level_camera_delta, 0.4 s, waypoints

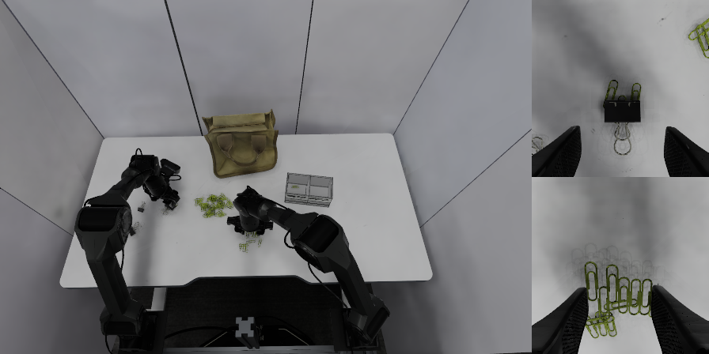R -50 995 380, 0 100 -1, 99 0 -14, 45. L -344 968 486, 0 100 -1, 87 0 -49, 57. Camera 1030, 0 86 51, 100 0 0

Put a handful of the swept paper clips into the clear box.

R500493503501500501499 L500500500500500500499
